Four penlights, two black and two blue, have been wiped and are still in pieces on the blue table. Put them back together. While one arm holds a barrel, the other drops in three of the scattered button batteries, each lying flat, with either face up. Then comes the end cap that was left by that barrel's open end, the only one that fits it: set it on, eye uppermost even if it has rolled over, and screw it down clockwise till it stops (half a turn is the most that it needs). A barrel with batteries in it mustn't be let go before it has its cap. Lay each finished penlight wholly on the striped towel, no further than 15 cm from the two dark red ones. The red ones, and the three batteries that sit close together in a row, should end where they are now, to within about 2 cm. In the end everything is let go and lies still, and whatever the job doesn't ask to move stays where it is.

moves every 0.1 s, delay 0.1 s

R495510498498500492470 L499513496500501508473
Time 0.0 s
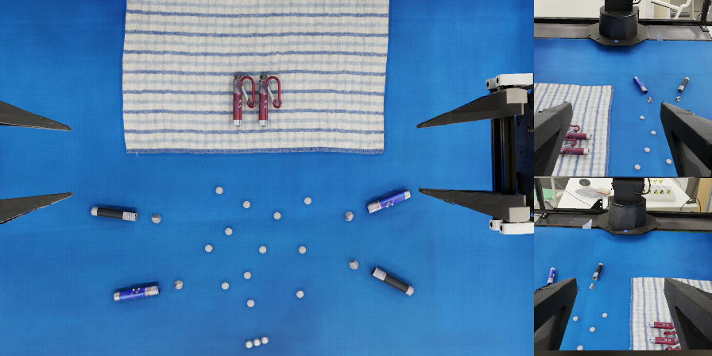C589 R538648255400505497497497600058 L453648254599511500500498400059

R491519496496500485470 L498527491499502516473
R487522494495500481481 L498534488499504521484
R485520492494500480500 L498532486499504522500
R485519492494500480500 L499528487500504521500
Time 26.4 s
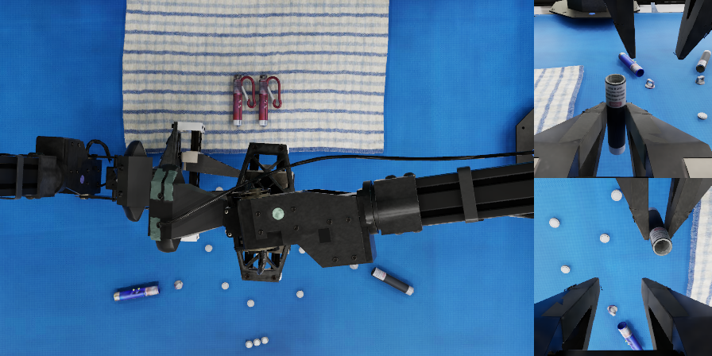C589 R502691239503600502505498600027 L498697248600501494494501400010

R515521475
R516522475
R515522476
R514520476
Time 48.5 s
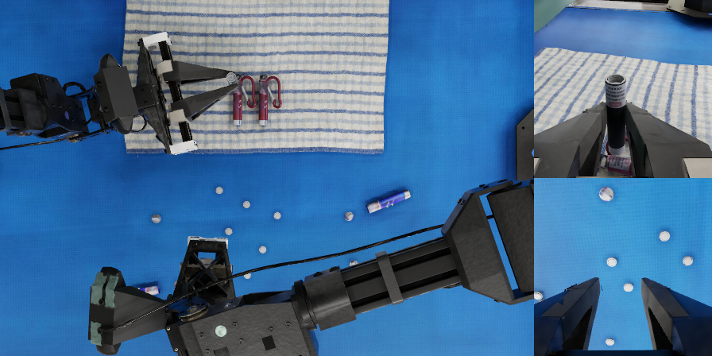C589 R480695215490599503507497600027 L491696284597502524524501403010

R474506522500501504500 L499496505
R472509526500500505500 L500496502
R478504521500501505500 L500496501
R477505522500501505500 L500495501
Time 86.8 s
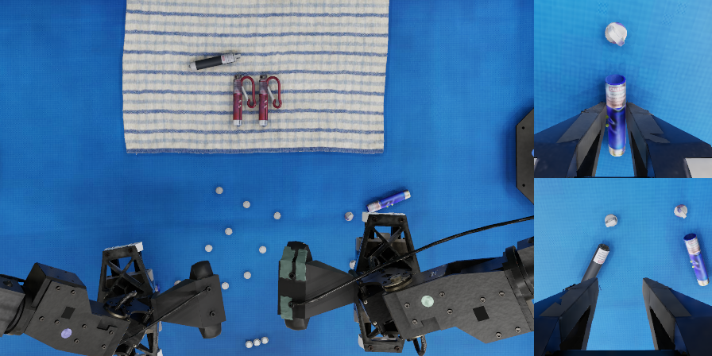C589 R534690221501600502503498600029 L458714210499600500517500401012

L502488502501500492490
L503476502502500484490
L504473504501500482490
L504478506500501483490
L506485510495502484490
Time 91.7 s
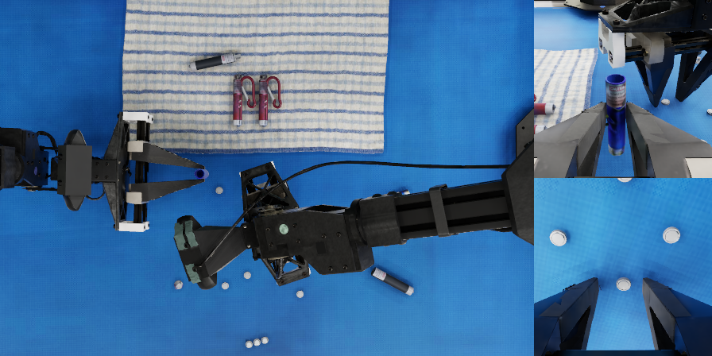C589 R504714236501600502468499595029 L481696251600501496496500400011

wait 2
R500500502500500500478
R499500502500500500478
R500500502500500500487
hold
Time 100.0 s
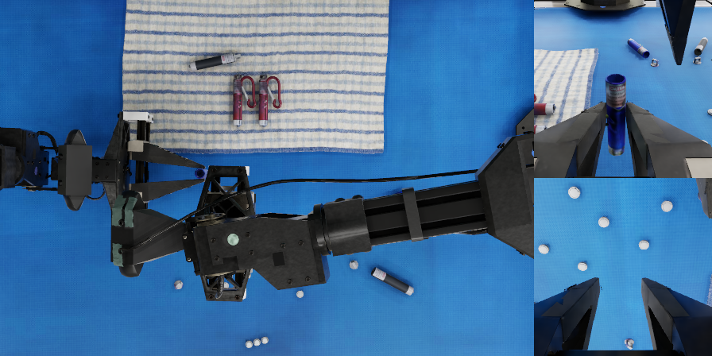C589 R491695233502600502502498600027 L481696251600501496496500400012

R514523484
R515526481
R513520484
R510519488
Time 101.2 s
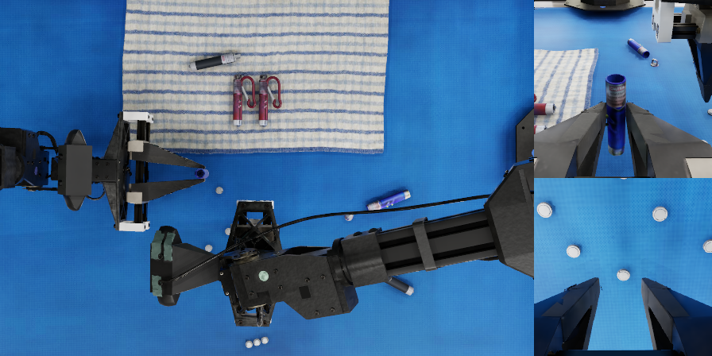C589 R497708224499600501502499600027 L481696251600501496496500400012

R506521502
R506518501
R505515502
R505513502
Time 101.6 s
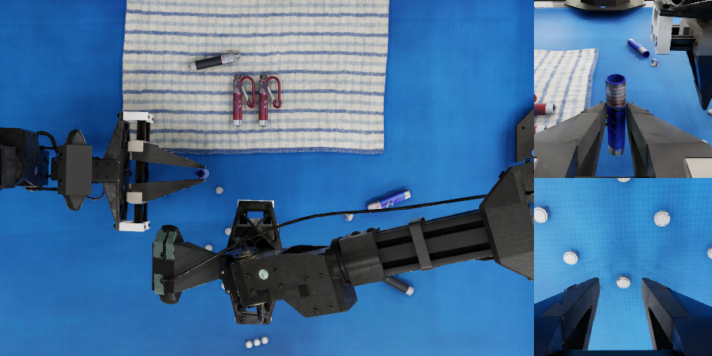C589 R497710224499600501502499600027 L481696251600501496496500400012

R505512502
R505512502
R505513502
R504509502
R503505501
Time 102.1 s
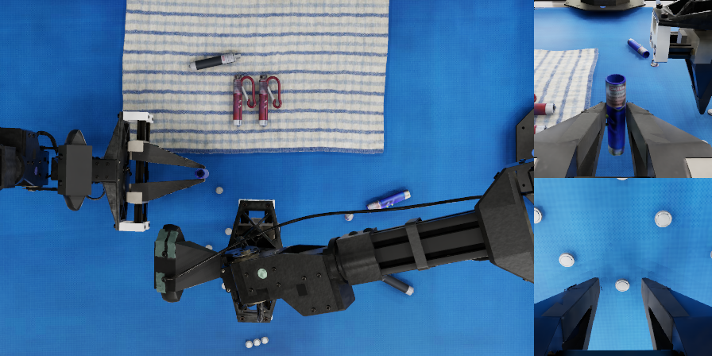C589 R498713224501600502502498600027 L481696251600501496496500400012

R501503500
hold
hold
hold
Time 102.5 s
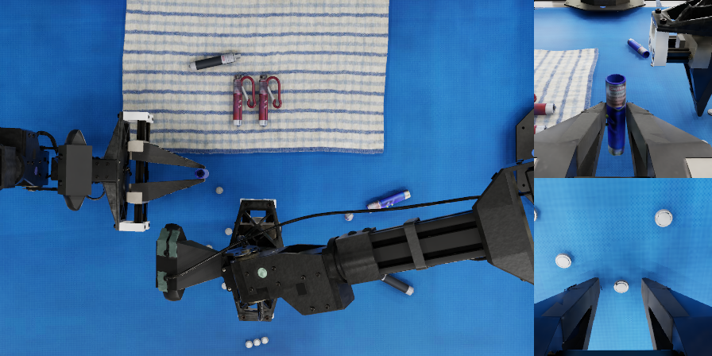C589 R499713224501600502502498600027 L481696251600501496496500400012

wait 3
R500500500500501500479
R500501500500500500479
R500500501500500500489
hold
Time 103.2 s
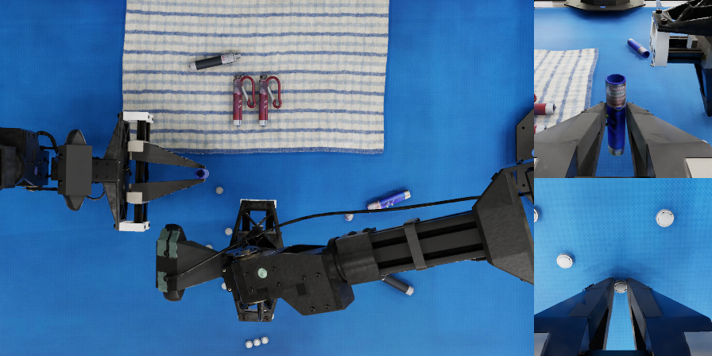C589 R499714224501600502502498600007 L481696251600501496496500400012

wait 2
R497479505
R493457511
R484444521
R472435530499501504500
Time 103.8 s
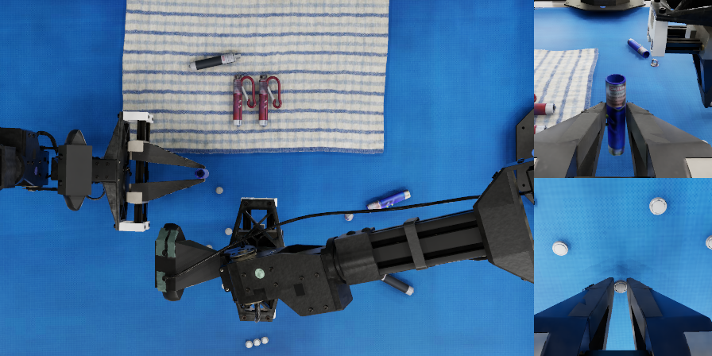C589 R499709225505600503501497600007 L481696251600501496496500400012

R469436539499502505500
R468437541499502505500
R471450537499501504500
R476465530
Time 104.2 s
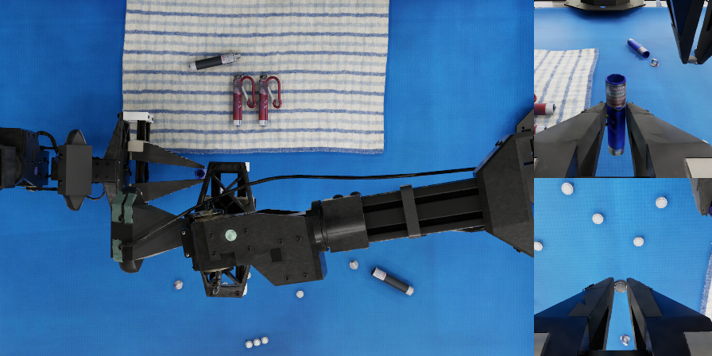C589 R490691237503600502502498600007 L481696251600501496496500400012

R481479524
R485483518
R487490516
R489495513
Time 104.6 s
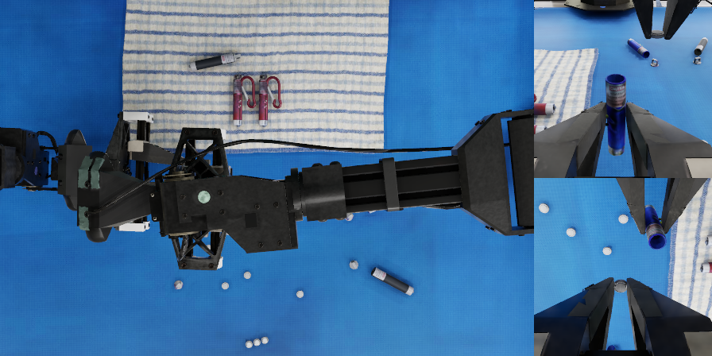C589 R484686245503600502503498600007 L481696251600501496496500400012

R490498512
R491496510
R491496509
R491495509
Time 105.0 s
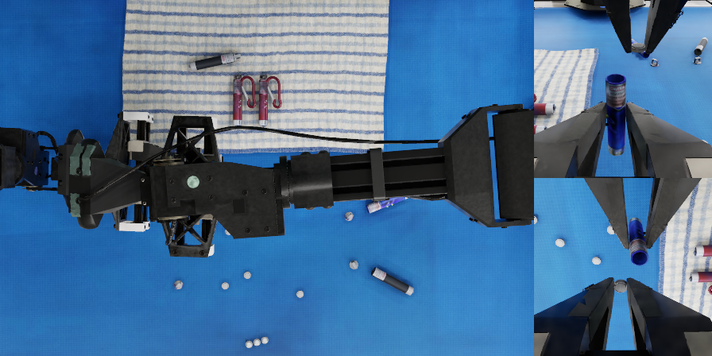C589 R482687248503600502502498600007 L481696251600501496496500400012

R492496509
R492495509
R494494507
R496492505
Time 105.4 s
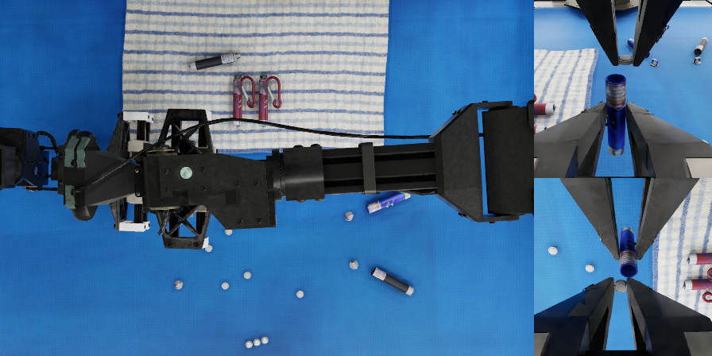C589 R480689250503600502503498600007 L481696251600501496496500400012

R496491503
R496491503
R497491502
R497492503
R497493502
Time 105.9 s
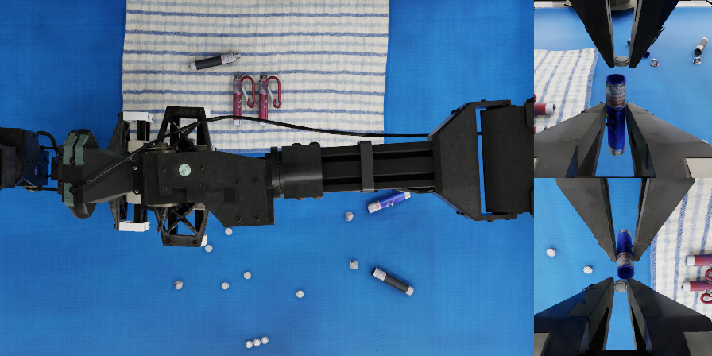C589 R480688250503600502503498600007 L481696251600501496496500400012

R498494501
R499495501
R500496500
R499497499
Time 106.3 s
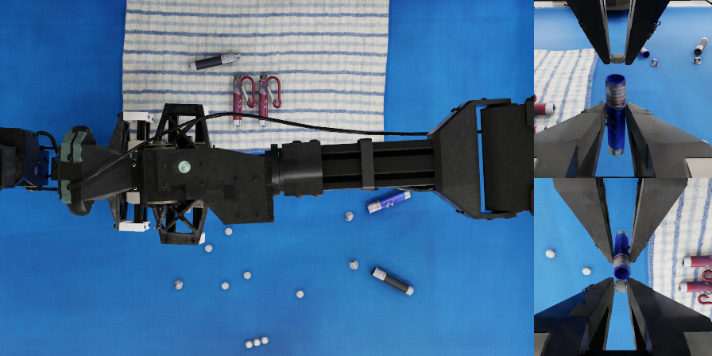C589 R479688251502600502503498600007 L481696251600501496496500400012

R499496499
R500497499
hold
hold
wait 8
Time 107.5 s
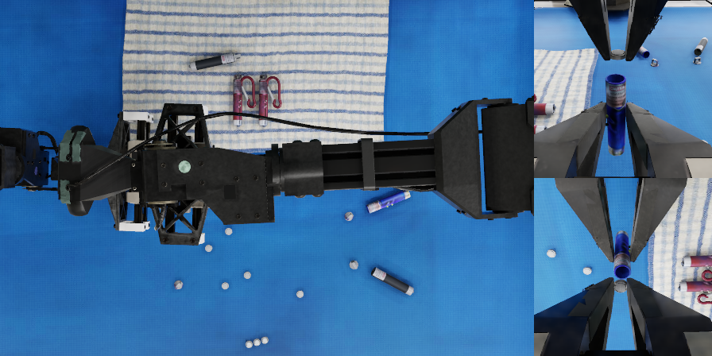C589 R479687251502600502503498600007 L481696251600501496496500400012

hold
R500502500
R500507501
R500508501
R501509501
R501507501
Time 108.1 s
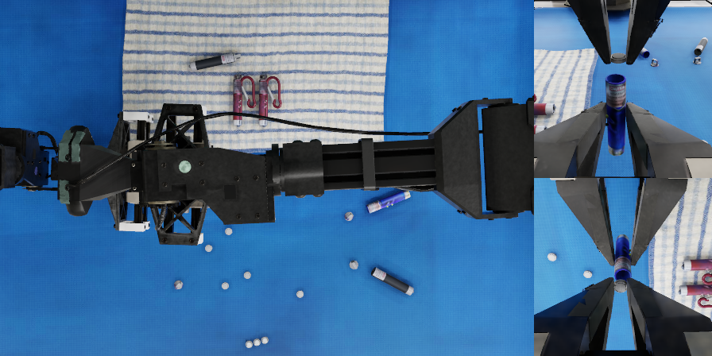C589 R478687250500600502503498600007 L481696251600501496496500400012

R502507501
R502507502
R502507501
R502507502
R502506501
R502504501
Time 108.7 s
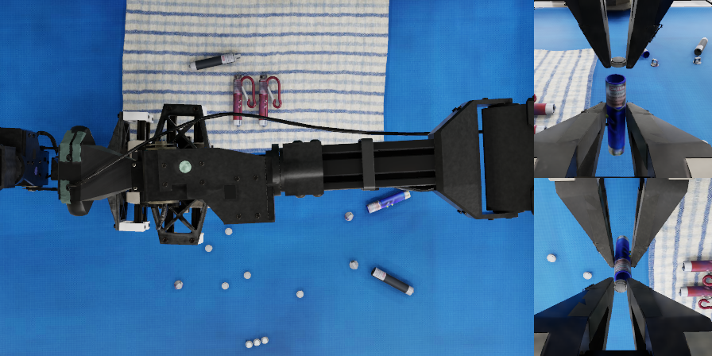C589 R478688251501600502503498600007 L481696251600501496496500400012

R501503501
R501502501
R500502501
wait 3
R500501500500500500521
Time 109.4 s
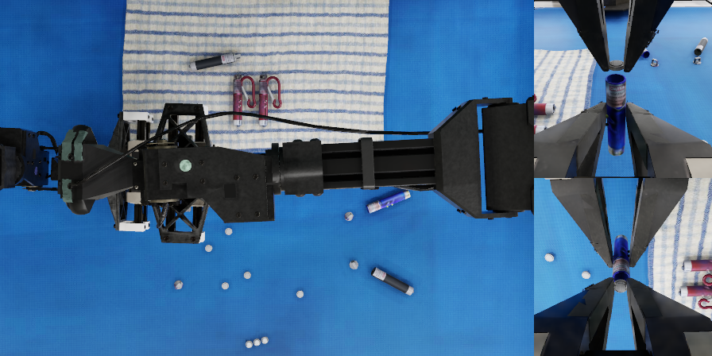C589 R479689251501600502503498600007 L481696251600501496496500400012

R500501500500500500521
R500500499500500500514
hold
R500489493
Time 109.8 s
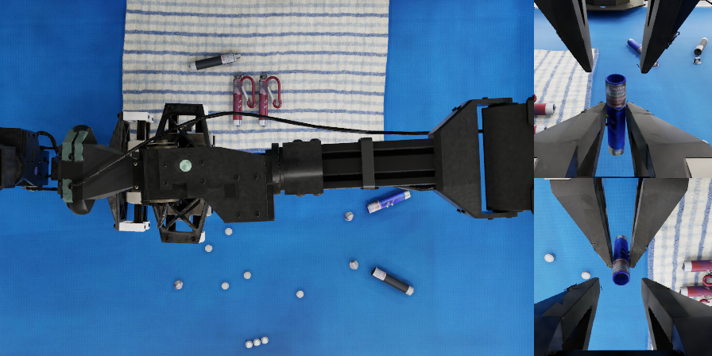C589 R479689251501600502503498600027 L481696251600501496496500400012

R502480487
R502484473
R502490460
R503495455
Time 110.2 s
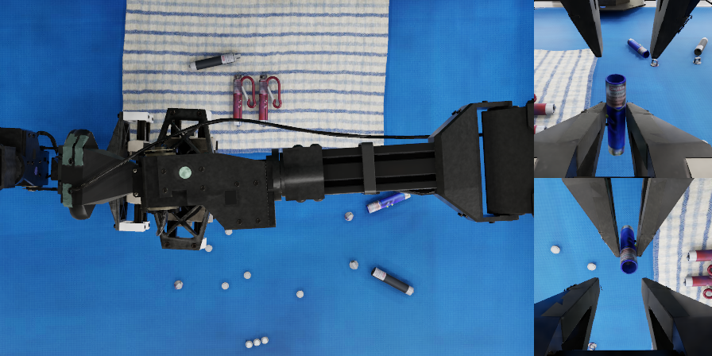C589 R480687248503600502504498600028 L481696251600501496496500400012

R504504456
R504511461
R504514466
R504517466
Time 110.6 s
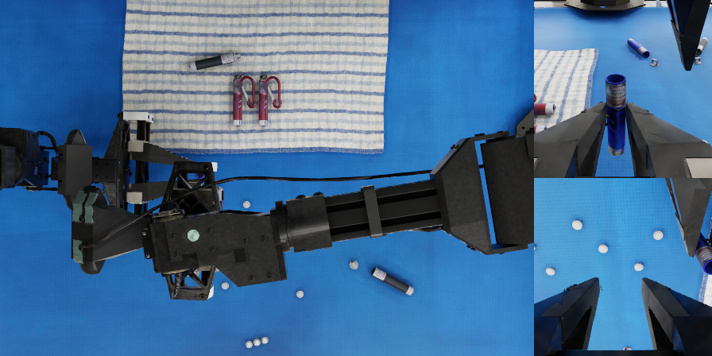C589 R482691234502600502503498600028 L481696251600501496496500400012

R504520465
R505521465
R506527465
R506529467
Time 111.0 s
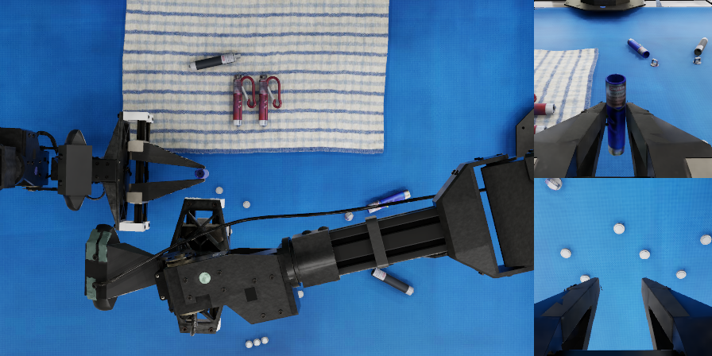C589 R483696224500600502503498600028 L481696251600501496496500400012

R506528470
R505522477
R504520483
R503520488
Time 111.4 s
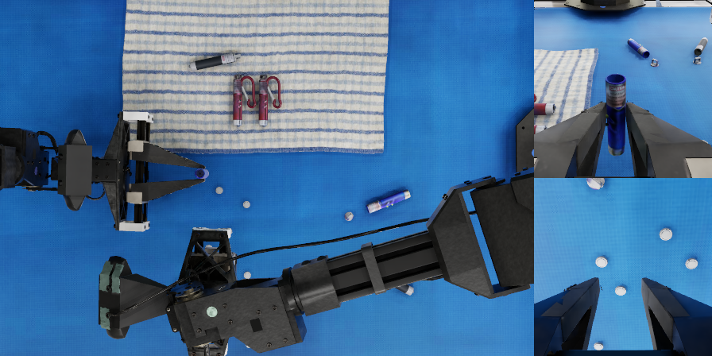C589 R484703215500600502503498600028 L481696251600501496496500400012

R503519490
R503517491
R503513491
R503512493
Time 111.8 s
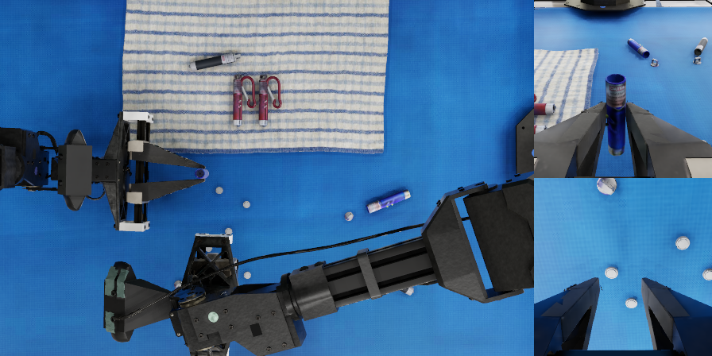C589 R485708213500600502503498600028 L481696251600501496496500400012

R503512495
R502513496
R503513495
R503512496
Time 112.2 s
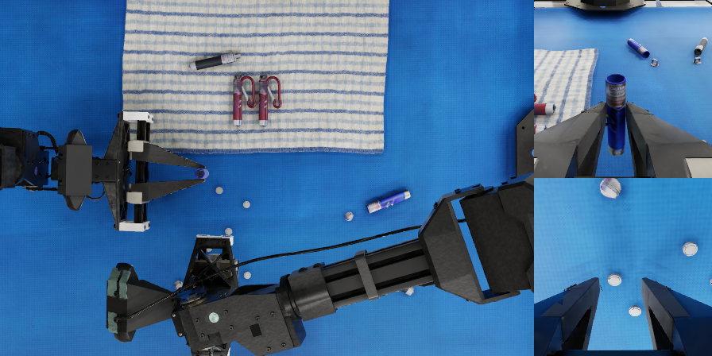C589 R485711212500600502503498600028 L481696251600501496496500400012

R503510495
R503507495
R503506495
R503505496
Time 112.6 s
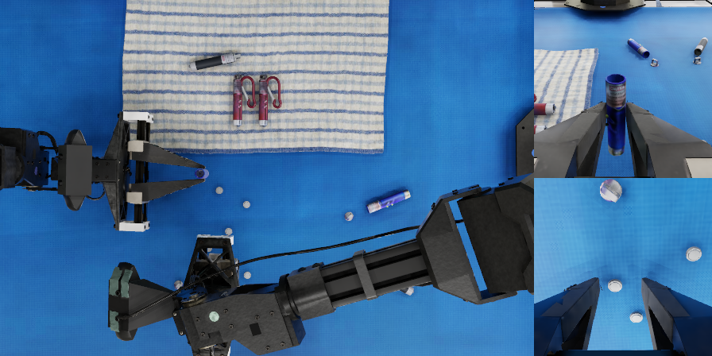C589 R485712212500600502503498600028 L481696251600501496496500400012

R503505496
R503505496
R502503497
R502503498
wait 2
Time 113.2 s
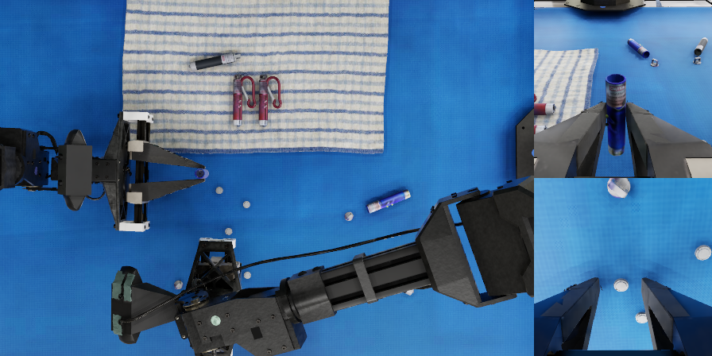C589 R485713211501600502503498600028 L481696251600501496496500400012

hold
hold
R499500499500499500479
R500500500500499500479
R500500500500500500489
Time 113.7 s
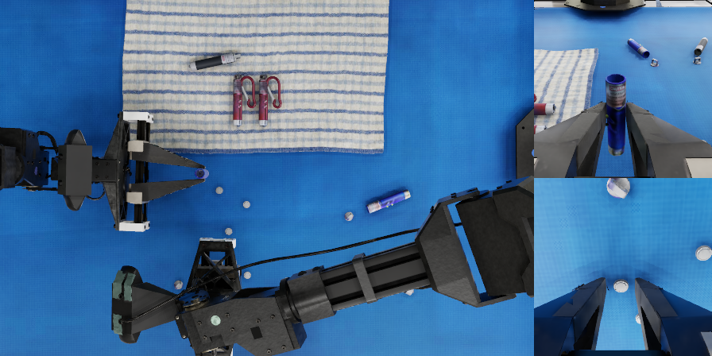C589 R486713211501600502503498600013 L481696251600501496496500400012

R499499501
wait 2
R499480506
R499461511
R494449525
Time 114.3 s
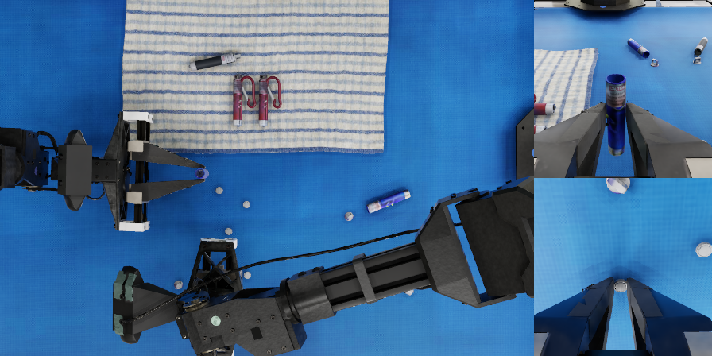C589 R487713212503600503502497600007 L481696251600501496496500400012

R488442538499500504500
R486444549499501504500
R487446551499502504500
R488448550499502504500
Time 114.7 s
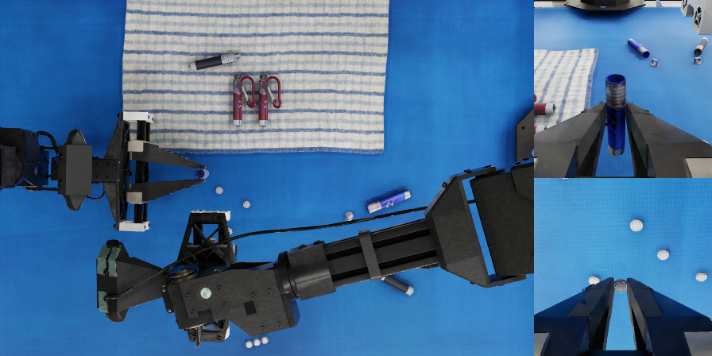C589 R485700223505600503501497600007 L481696251600501496496500400012

R488446548499501504500
R490458543499501504500
R491468537499501504500
R493477529499500504500
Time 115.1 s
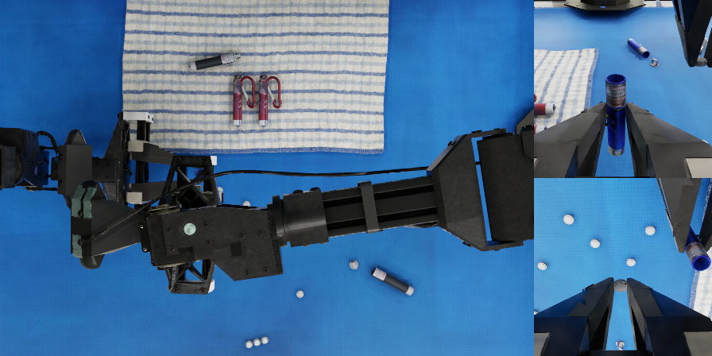C589 R482689239505600503502497600007 L481696251600501496496500400012

R494480521499500504500
R495485517499500504500
R495489514499500504500
R495491512500501504500
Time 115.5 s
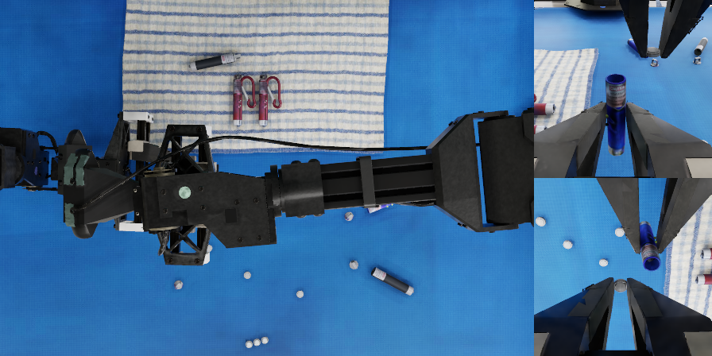C589 R481687246505600502501498600007 L481696251600501496496500400012

R496491510500501503500
R496493510
R497495511
R497495511
